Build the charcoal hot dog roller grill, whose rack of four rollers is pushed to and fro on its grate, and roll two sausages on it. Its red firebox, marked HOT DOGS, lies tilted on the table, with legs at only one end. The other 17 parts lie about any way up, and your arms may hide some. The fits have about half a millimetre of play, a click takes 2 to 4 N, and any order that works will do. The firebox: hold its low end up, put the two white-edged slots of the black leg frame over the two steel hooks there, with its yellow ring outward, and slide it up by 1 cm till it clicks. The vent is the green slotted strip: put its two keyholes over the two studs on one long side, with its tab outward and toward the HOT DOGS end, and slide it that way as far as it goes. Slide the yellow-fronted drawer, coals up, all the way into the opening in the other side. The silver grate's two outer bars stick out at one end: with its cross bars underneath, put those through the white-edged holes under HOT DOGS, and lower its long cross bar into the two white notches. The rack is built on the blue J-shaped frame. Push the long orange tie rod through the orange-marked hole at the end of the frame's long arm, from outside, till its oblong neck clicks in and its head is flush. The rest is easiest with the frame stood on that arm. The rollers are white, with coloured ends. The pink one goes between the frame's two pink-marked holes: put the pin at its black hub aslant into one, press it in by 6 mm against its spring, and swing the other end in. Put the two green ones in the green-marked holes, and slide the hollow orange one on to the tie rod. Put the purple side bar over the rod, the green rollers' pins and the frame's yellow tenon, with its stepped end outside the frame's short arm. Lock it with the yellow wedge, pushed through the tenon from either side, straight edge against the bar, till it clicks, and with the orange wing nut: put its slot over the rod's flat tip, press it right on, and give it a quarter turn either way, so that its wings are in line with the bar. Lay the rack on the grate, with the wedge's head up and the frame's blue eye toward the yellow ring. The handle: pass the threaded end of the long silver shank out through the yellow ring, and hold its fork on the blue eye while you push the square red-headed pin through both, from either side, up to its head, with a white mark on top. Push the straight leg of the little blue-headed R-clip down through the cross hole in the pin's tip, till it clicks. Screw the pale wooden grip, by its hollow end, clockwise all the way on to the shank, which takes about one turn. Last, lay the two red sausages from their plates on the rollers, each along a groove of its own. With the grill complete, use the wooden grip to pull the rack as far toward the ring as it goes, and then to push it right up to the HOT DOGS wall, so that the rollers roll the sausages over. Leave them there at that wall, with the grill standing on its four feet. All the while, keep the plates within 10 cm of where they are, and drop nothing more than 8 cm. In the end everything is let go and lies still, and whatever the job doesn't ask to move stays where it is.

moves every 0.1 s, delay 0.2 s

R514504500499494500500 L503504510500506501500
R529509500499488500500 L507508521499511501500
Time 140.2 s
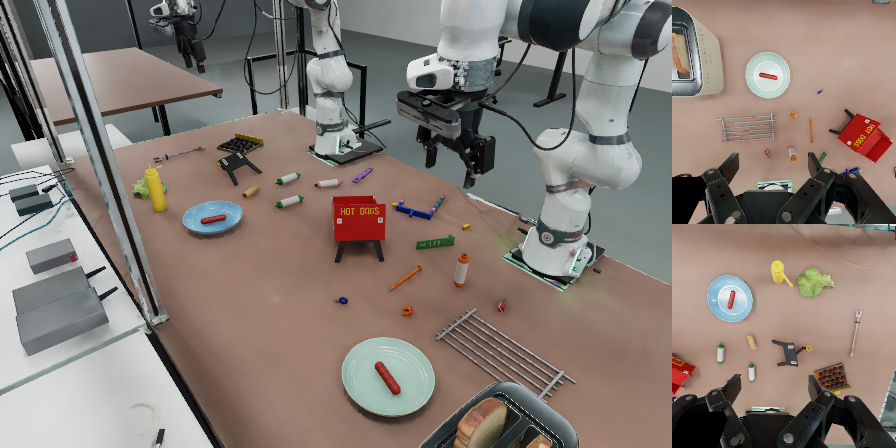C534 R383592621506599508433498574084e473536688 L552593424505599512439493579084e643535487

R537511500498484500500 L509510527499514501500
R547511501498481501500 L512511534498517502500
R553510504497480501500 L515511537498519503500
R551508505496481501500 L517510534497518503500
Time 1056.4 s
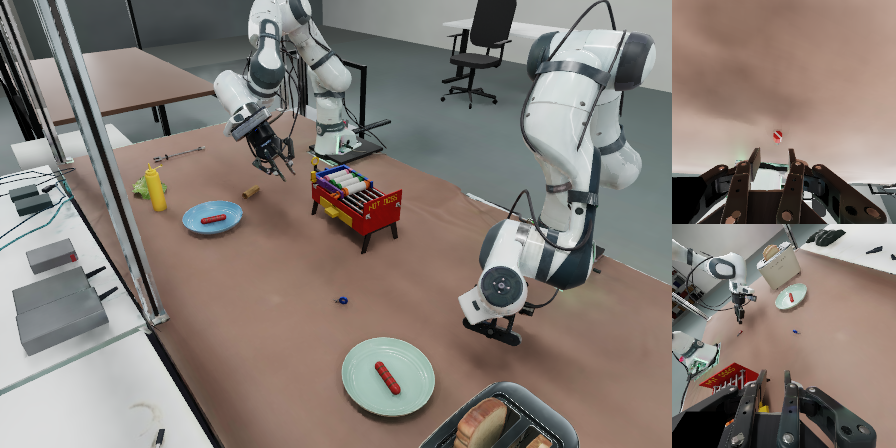C534 R468639519556562445418549472024e453554663 L605688444536570561414500550036e624549467

R501500498
R500500498
R501500498 L502506504500502500500
R500500498 L505512509
R501499497 L505511509
R501499497 L506513511501503500500
R501499497 L506513510501503500500
R500499497 L505513509500503500500
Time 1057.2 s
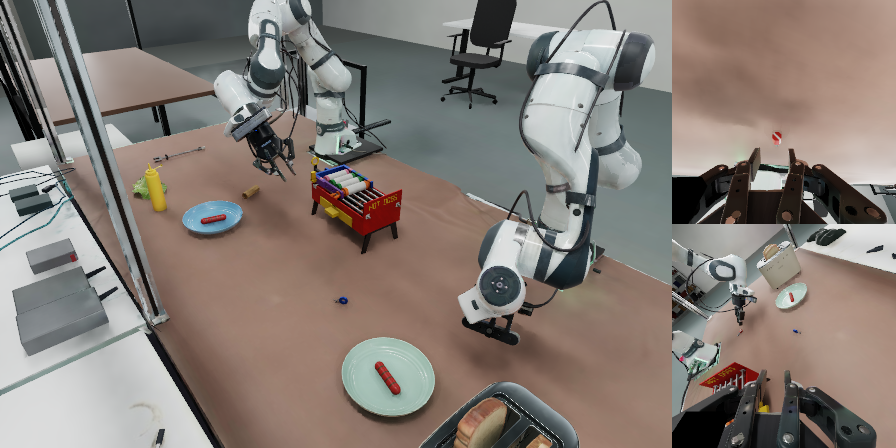C534 R468639519556562445418550472024e453555663 L606690446536570561414500552036e623549467

R500499497 L505513507500503499500
R500499497 L504512506
R500499497 L504511505
R499499497 L503510503
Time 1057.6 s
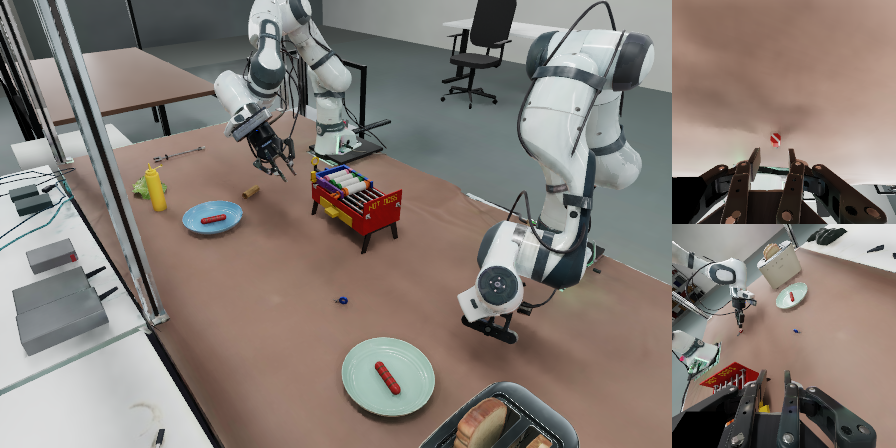C534 R468639519556562446418550472024e453555663 L607693449537570561415499553036e623549467

R499499497 L503510503
R499500498 L503510503
L503510502
L502509502
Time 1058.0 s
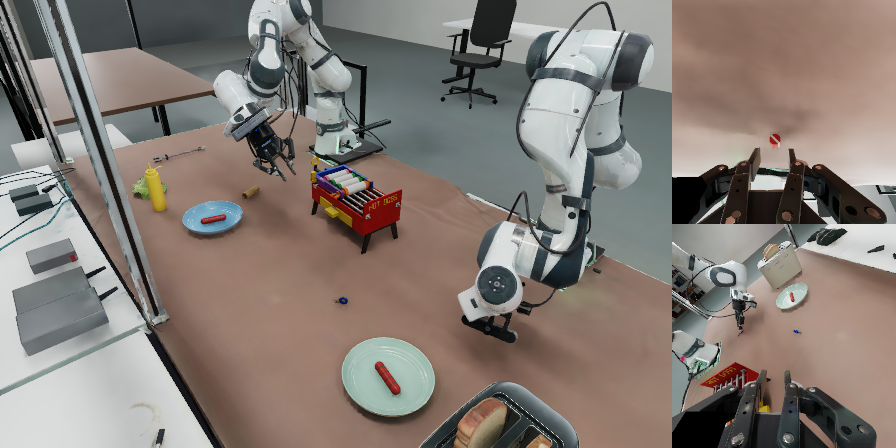C534 R468639519557562446418550472024e453555663 L608694451538570560415499553036e623549467

L501508501
R500501498 L500507500
R500501498 L499507499
L499507499
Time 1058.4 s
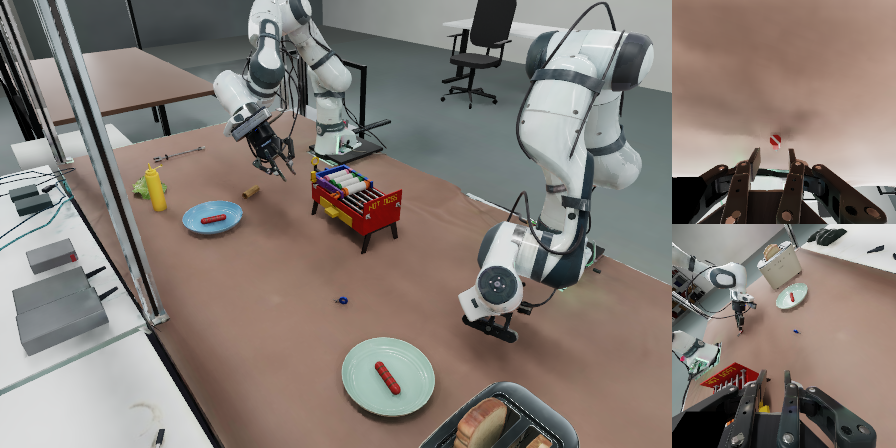C534 R468639519557562446418550472024e453555663 L609695452538570560416500554036e623549467

R500501498 L499506499
R500501498 L499505499
R500501498 L499505499
R500501498 L499505499
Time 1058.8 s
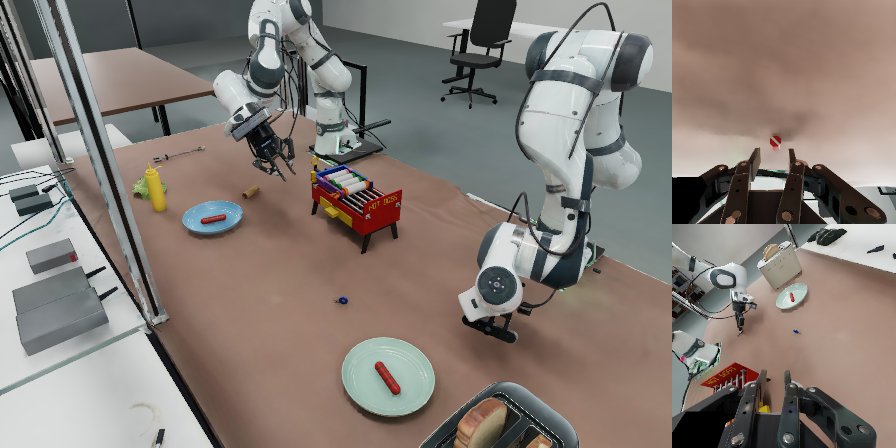C534 R468639519557562445418550472024e453555663 L609695452538570560416500554036e623549467

R501501498 L499505499
L499505499
L499505499
L499504498
L499503498
L499501497
L498500496
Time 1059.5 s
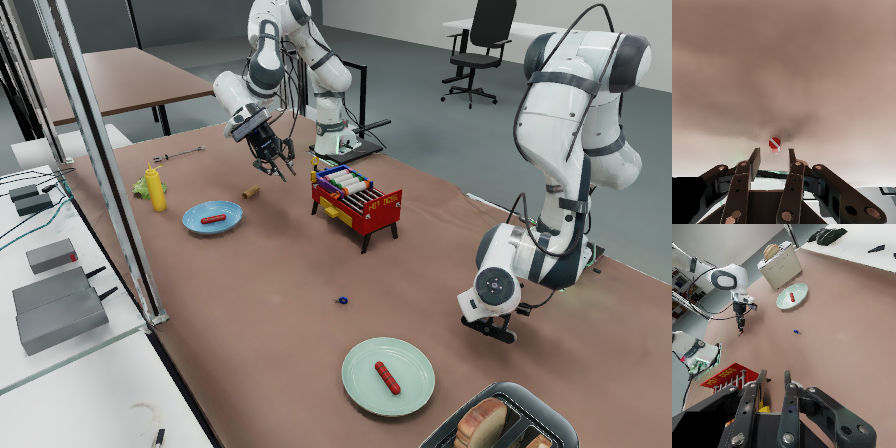C534 R468639518557562445418550472024e453555663 L609696452539570560416500555036e622549467

L498499496
L498499496
L498499496
L498499496
L498499496
L499499496
L499499496
L500499498
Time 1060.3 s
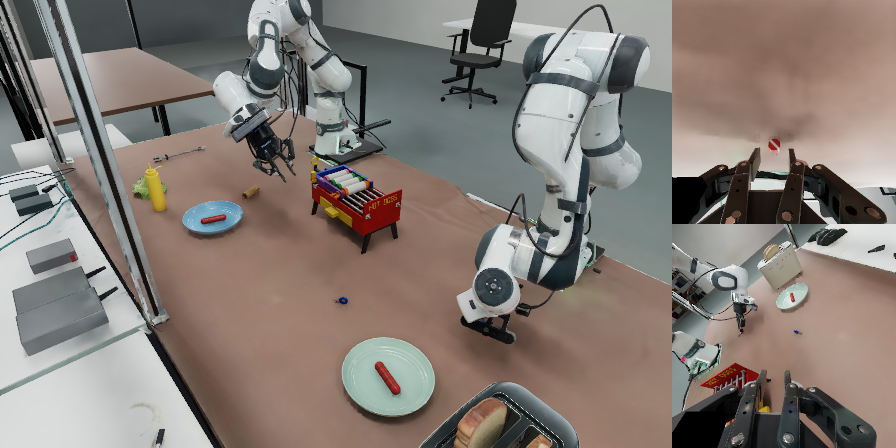C534 R468639518557562445418550472024e453555663 L609696452539570560416500555036e622550467

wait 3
L501501501
L502502502
L501502502
L501502502
hold
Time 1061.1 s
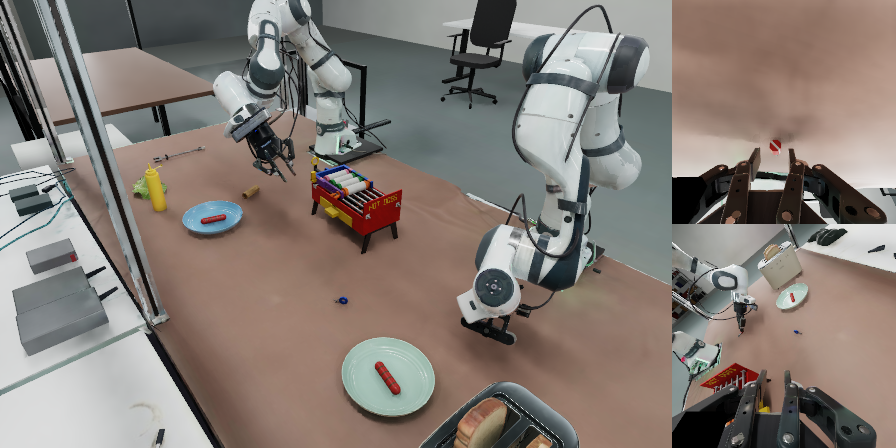C534 R468639518557562445418550472024e453555663 L609697452539570560416500555036e621550467

hold
hold
L501501501
L501502502
L501502502
L501502502
L501502501
L501501501
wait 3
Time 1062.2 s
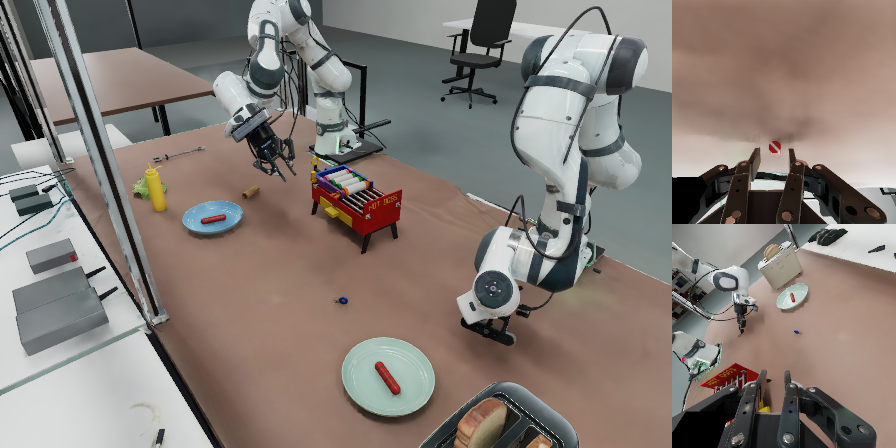C534 R468639518557561445418550471024e453555663 L609697452539570560416500555036e621550467

L502502502
L502503503
L503503503
L503502504
L503501504
L502501503
L502500503
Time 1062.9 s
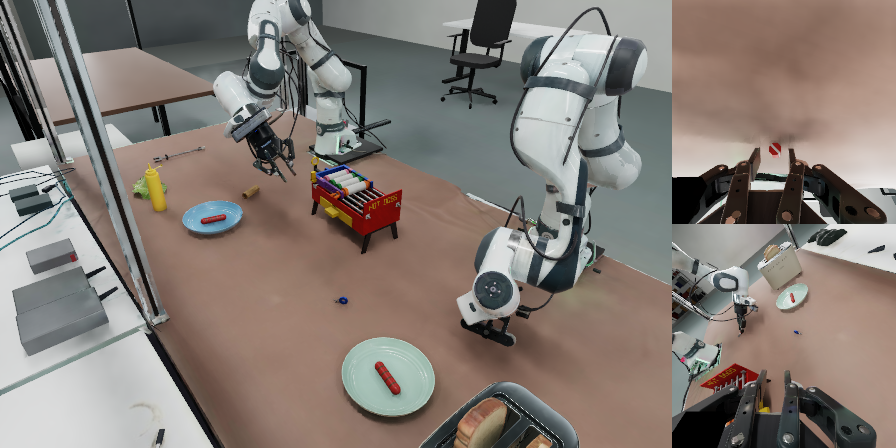C534 R468639518557561445418550472024e453555663 L609698452539570560416500555036e620551467

L502500503
L502500503
L502500503
L502500503
L502500503
L501500503
L501499502
hold
L499498501
L499498500
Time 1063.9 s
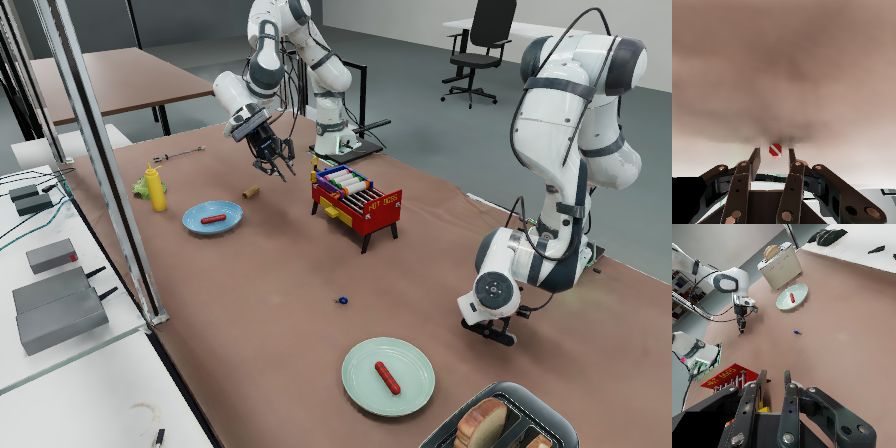C534 R468639518557561445418550471024e453555663 L610699453539570560416500555036e620551467

L499498500
L499498500
L499498500
L499498500
L499498500
L499498500
L499498500
L499498500
L500498500
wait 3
L502500502
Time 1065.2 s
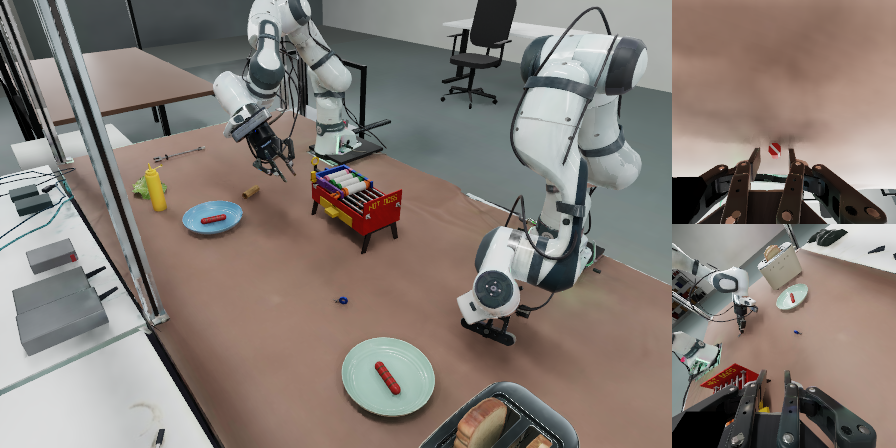C534 R468639518557561445418550471024e453555663 L610698453539570560416500555036e621550467

L503501503
L502501503
L501501502
hold
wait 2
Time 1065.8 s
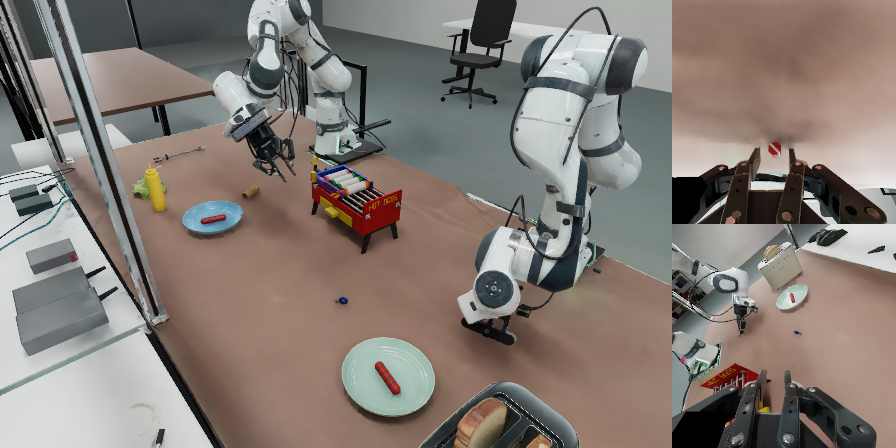C534 R468639518557561445418550471024e453555663 L610699454539570560416500555036e621550467

L501500500500501500464
L501500500500501500464
L501500500500501500466
L501500499500500500481
L501500499500500500485
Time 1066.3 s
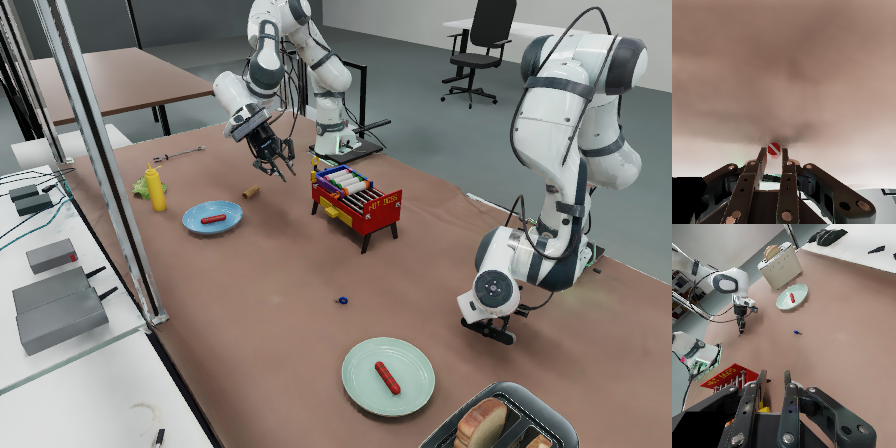C534 R468639518557561445418550471024e453555663 L610699454539570560416500555018e621550467

L501500499500500500485
L501500499500500500485
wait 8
L499489499
L497478499
L487468499498498501490
L479462498497497501490
L469463499496494501490
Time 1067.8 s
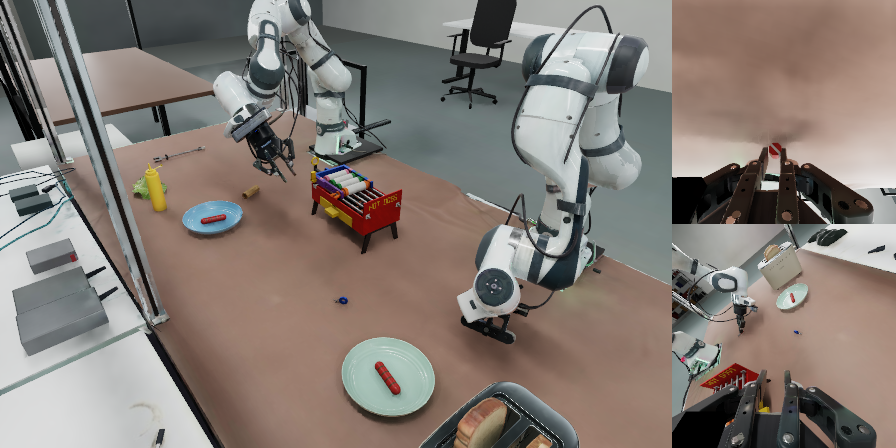C534 R468639518557561445418550471024e453555663 L609697453538570560416499555015e622549468

L461467500495493500490
L457472502496492500490
L453475503497492500490
L451476504497492500490
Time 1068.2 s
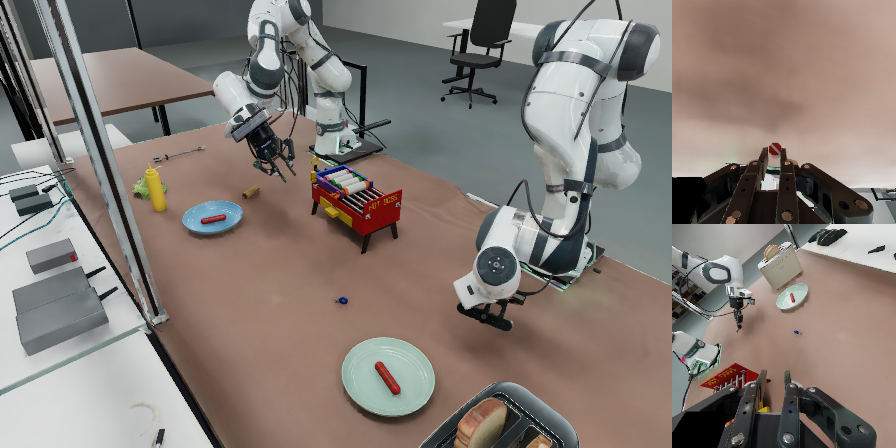C534 R468639518557561445418550471024e453555663 L602687452533575558414498551015e627544472

L450476503497492500490
L443471505497491500490
L437465507497489501490
L433459510498489502490
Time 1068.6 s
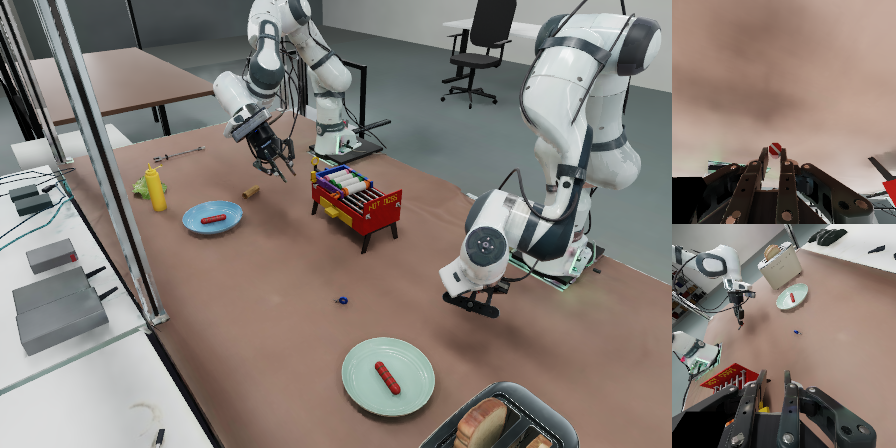C534 R468639518557561445418550471024e453555663 L589681452526578557410497544015e629542475

L432455512498489502490
L434453515499489502490
L435452517500489503490
L438451520501490503490
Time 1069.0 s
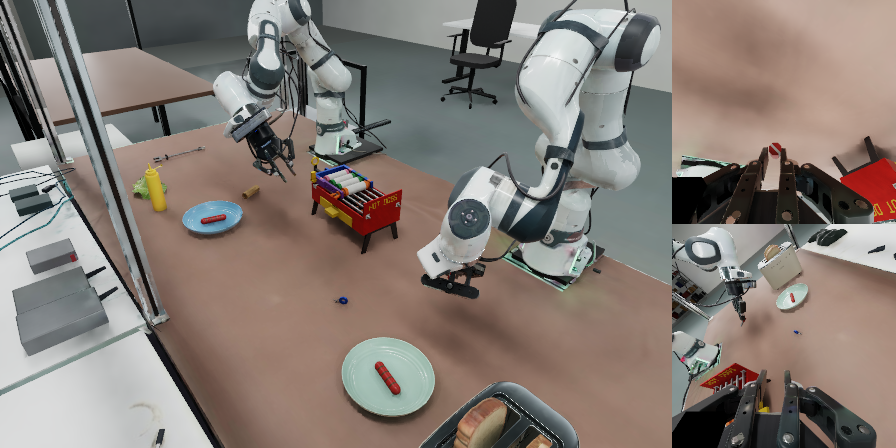C534 R468639518557561445418550471024e453555663 L571670454516581556406494535015e631541479

L440450522502490503490
L442449525503490502490
L443450527503491502490
L446459527504492502490
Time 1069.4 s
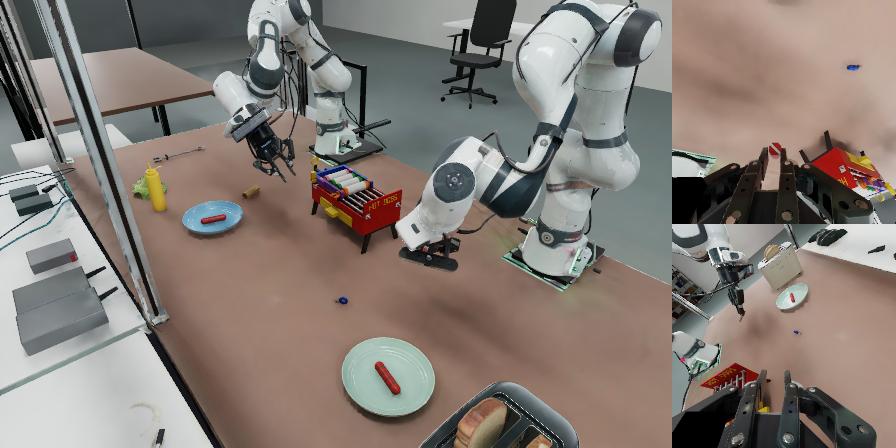C534 R468639518557561445418550471024e453555663 L553656459505582556404488525015e633539482

L449469527504493502490
L455478525505494501490
L455489525505493501490
L452496525505493502490
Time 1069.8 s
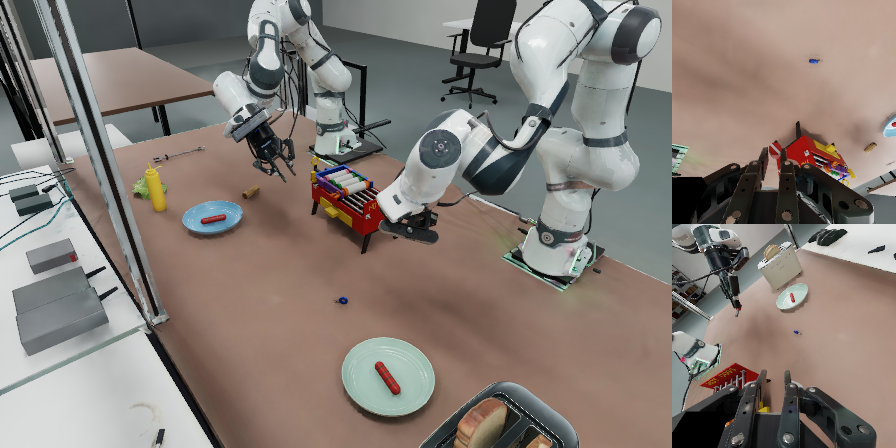C534 R468639518557561445418550471024e453555663 L539644466496581558403483517015e634538485

L449502525505493502490
L446507526506493502490
L444510526506492501490
L443511527507492501490
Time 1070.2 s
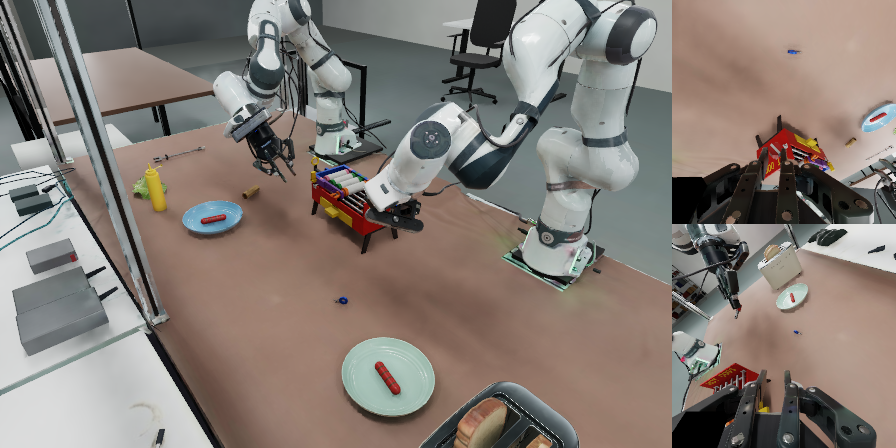C534 R468639518557561445418550471024e453555663 L529641473488579560403477510015e633538486

L455510520505494499490
L455509521506494499490
L453508523507493500490
L448508527507492501490
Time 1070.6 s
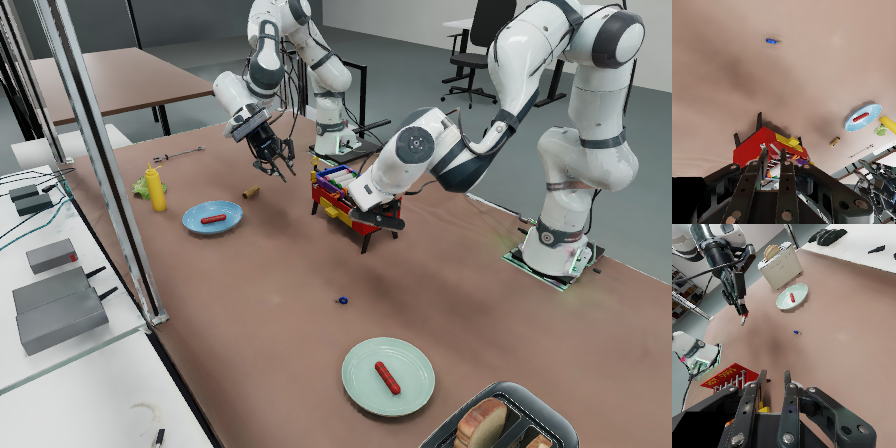C534 R468639518557561445418550471024e453555663 L517643480481576562404474503015e628540486

L458509522506494500490
L457510525506494499490
L454510527508492499490
L450509529509491499490
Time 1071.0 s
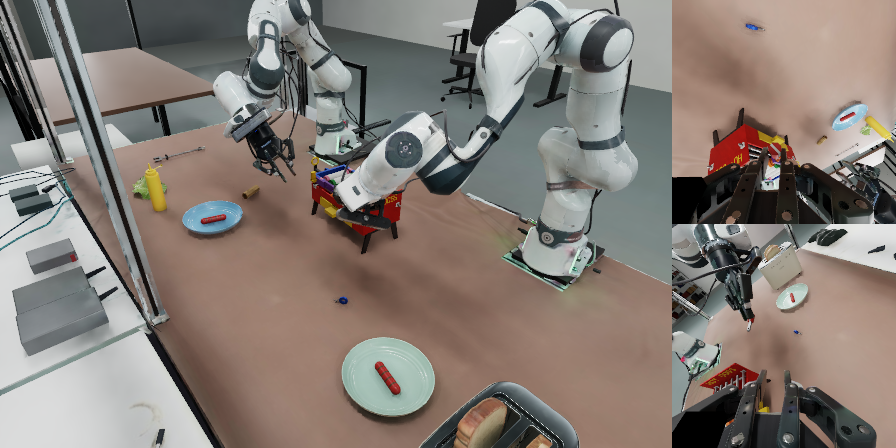C534 R468639518557561445418550471024e453555663 L508643485475572564404471495015e624542485

L447511533509490499490
L449512533509491499490
L453512531509491499490
L464510523507494498490
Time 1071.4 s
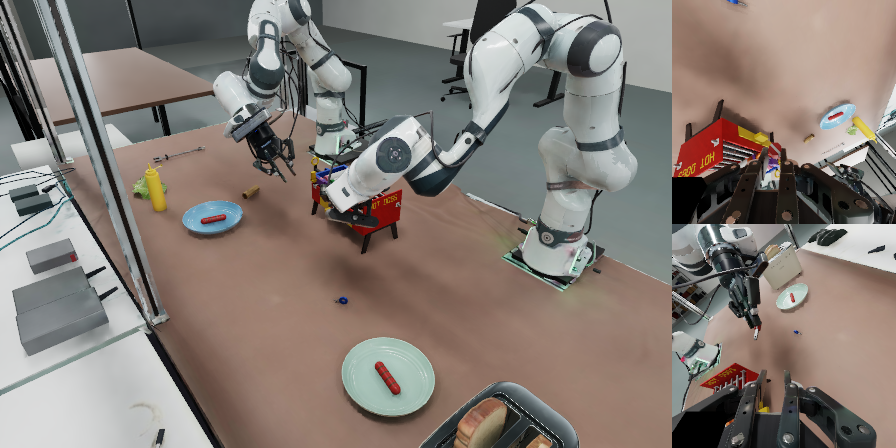C534 R468639518557561445418550471024e453555663 L498645492468568566406470485015e620544486

L468509519507495498490
L470507517507495498490
L471507517507495498490
L472508518506495498490
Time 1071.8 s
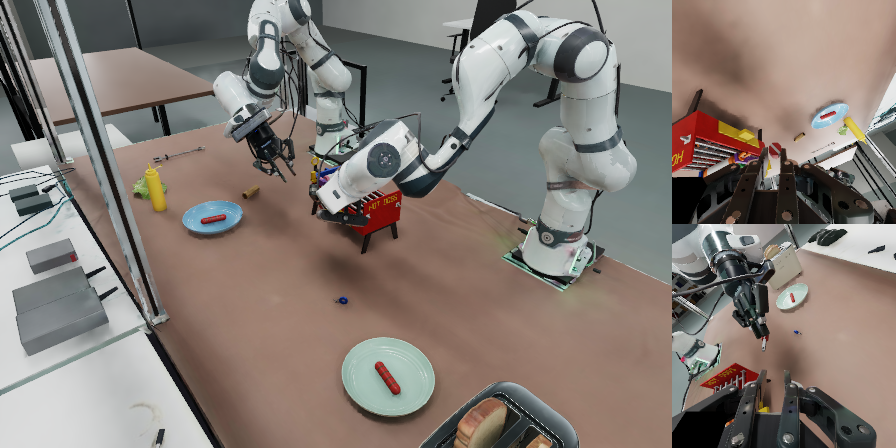C534 R468639518557561445418550471024e453555663 L491646498463565567407470478015e616547486

L474508518506496498490
L475508517505496498490
L477508516505497498490
L477508515505497498490
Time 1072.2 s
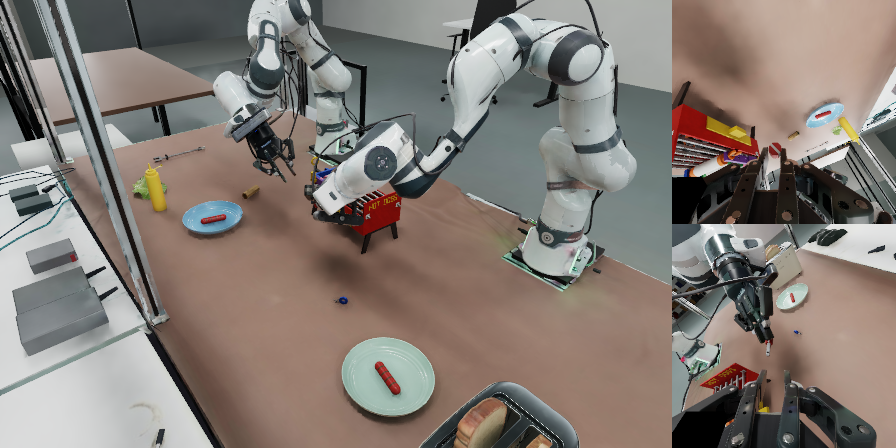C534 R468639518557561445418550471024e453555663 L487647500461563567408471473015e614548486

L477507515506497498490
L479507513505497498490
L481507512504498498490
L483506511504498498490
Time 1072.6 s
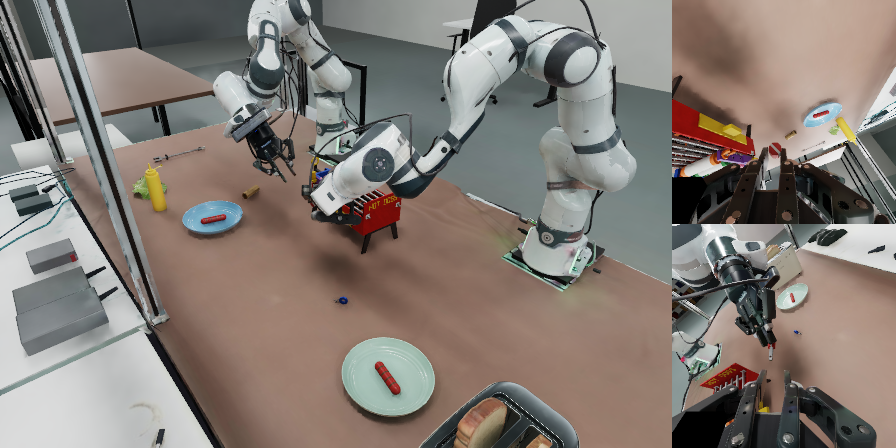C534 R468639518557561445418550471024e453555663 L485647502459561568409472470015e613549486

L485505510504499498490
L485505510504499498490
L485506510503499498490
L485506510503499498490
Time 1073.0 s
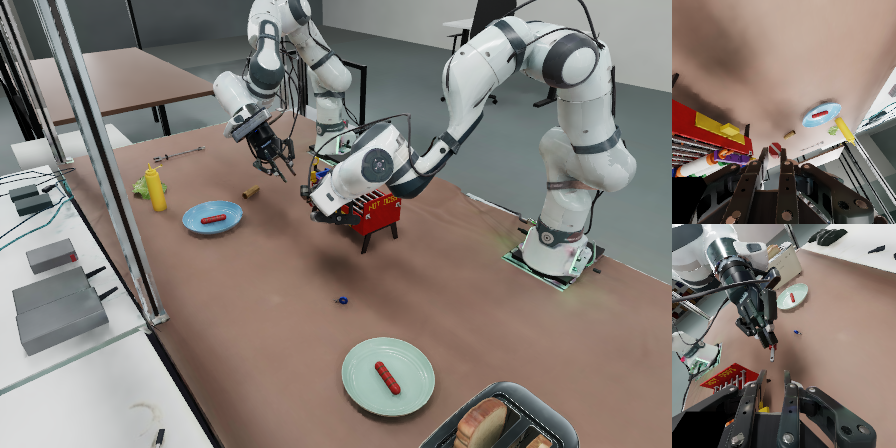C534 R468639518557561445418550471024e453555663 L484648502459561567409472469015e612549486

L485506510503499498490
L486506510503499498490
L486505509504500498490
L487505508503500499490
L488504506
L490503506
L490502506
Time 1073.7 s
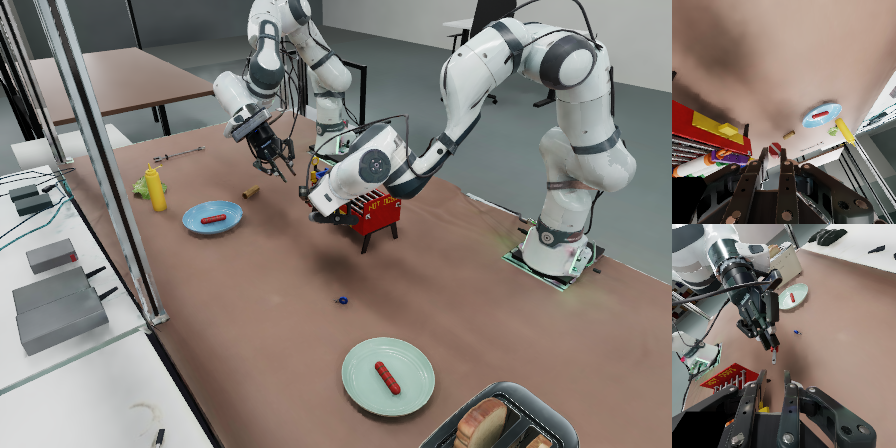C534 R468639518557561445418550471024e453555663 L483648503459561568409473469015e611550486

L491502506
L491502506
L491502506
L491502506
L491502506
L492502506
L494502505
L496501503
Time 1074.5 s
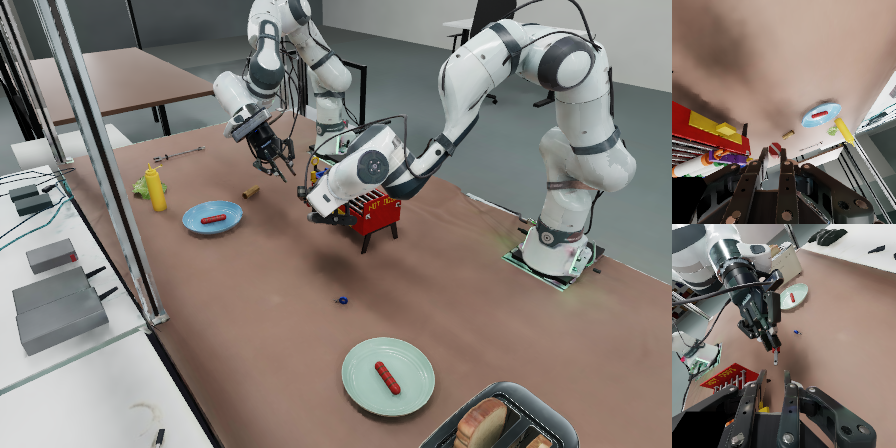C534 R468639518557561445418550471024e453555663 L481649504459561568409474468015e610551486

hold
L501498499
L503498499
L503497499
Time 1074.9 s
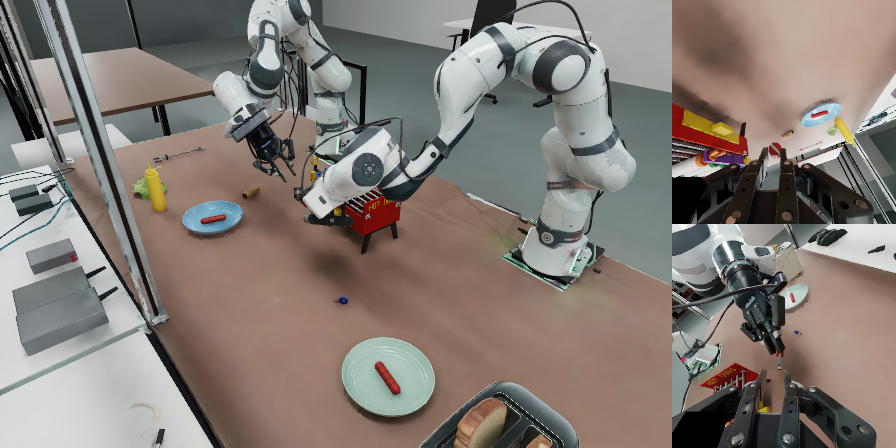C534 R468639518557561445418550471024e453555663 L480650505459560569409474468015e608552486

L504498499
R504505495 L504498499
R508511491 L504498499
R511515487 L504498499
R513517483499500500500 L504498499
R511518481 L504498499
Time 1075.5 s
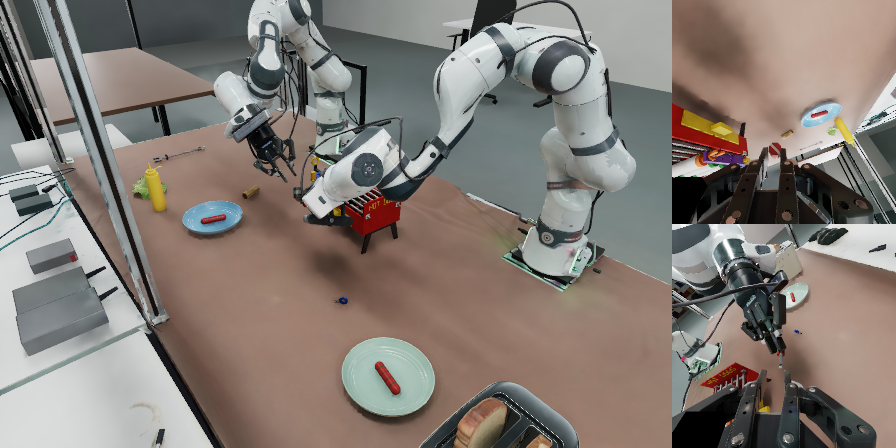C534 R469640518557562446418550471024e453555662 L479649505459560569409474468015e608552486

R508517481 L503498499
R505515482 L503498498
R503512482 L503498498
R501509482 L503498498
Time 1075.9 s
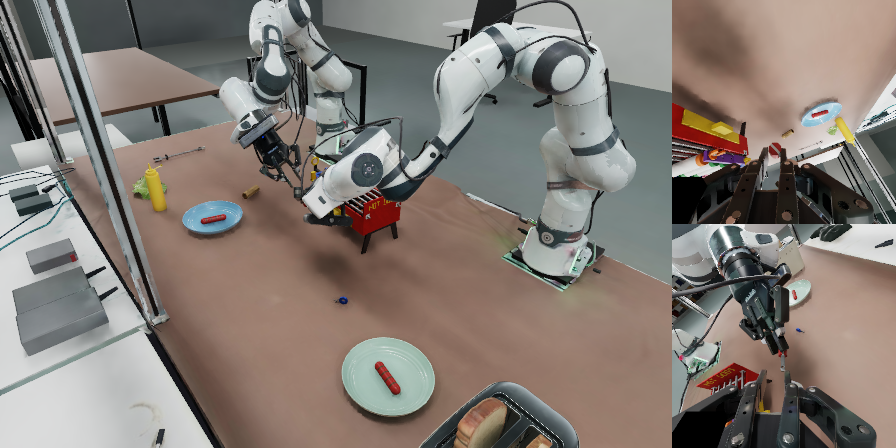C534 R473644517557562446419550471024e453557660 L479649505459560569409474468015e608552486

R501509481 L503498498
R501509481 L503498498
R500509482 L503498499
R500509483 L503498500
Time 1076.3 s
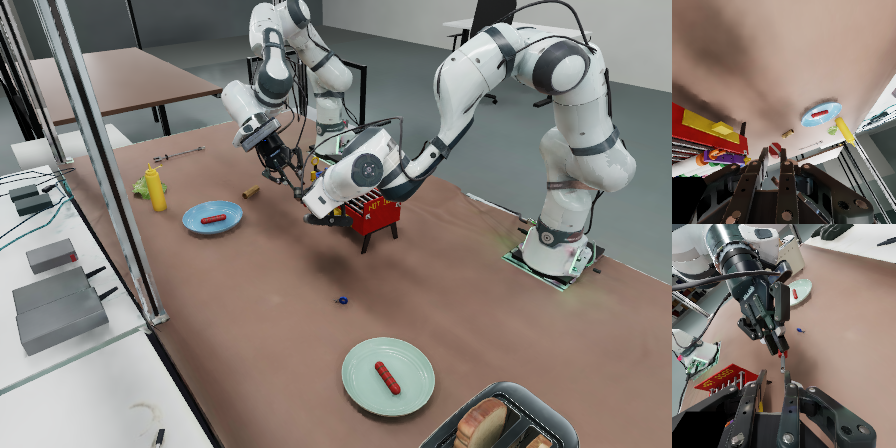C534 R475645515558562446419550470024e452558659 L480649505459560569409475468015e608552486

R499508484 L502499500
R498507485 L503499501
R497506486 L503500501
R497505487 L503501501
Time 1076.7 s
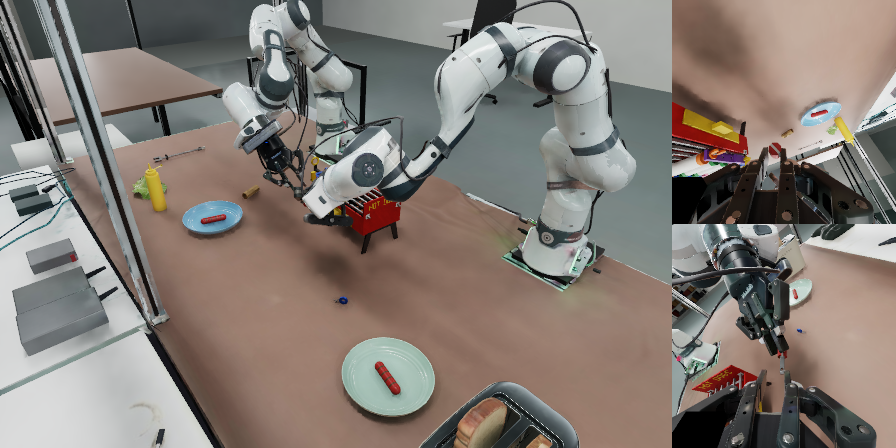C534 R476646514558561446419550470024e452559658 L480649505459559569409474468015e608552486

R497505487 L503502501
R498505488 L503502501
R499505490 L503502501
R499504491 L503501500
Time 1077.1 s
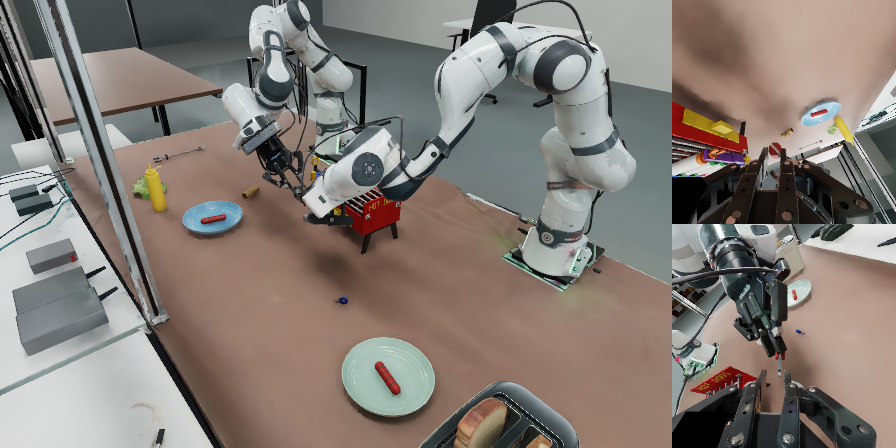C534 R475646513557561446419550470024e452560657 L480649505459559569409474468015e609552486

R499503492 L502501500
R499502494
R499502495
R499502496
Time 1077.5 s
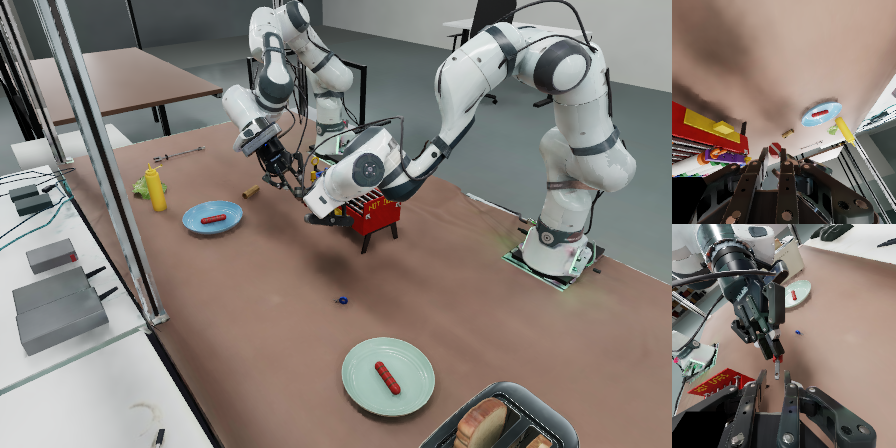C534 R475647512557561445419550470024e452561656 L480649505459560569409475468015e609552486

R499502496
R499502496
R499502496
R499502496
R500501496
R500501497
R500500498
hold
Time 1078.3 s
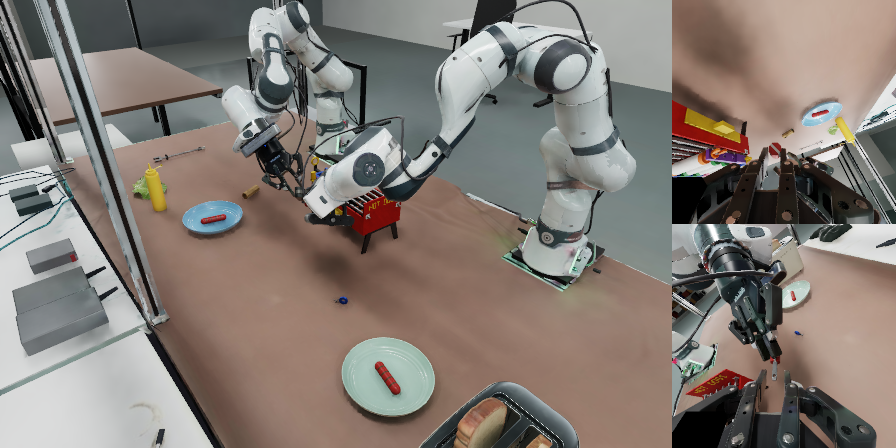C534 R475648511557561445418550471024e452561656 L480649505459560569409475468015e609552486

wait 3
R503500499
R506499498
R505499498
R504500498
hold
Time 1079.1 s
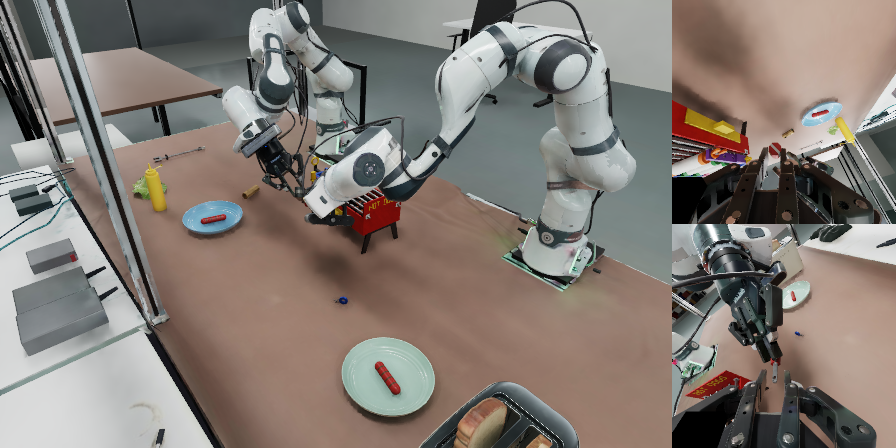C534 R476647511557561445419550471024e452562655 L480649505459560569409475468015e609552486

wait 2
R500502499
R502503498
R502503498
R502502498
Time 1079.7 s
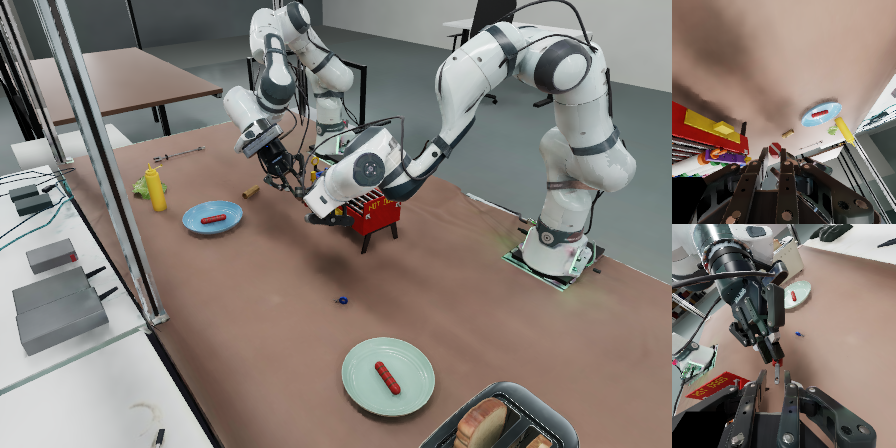C534 R476648510557561445418550471024e452562655 L480649505459560569409474468015e609552486

hold
hold
hold
hold
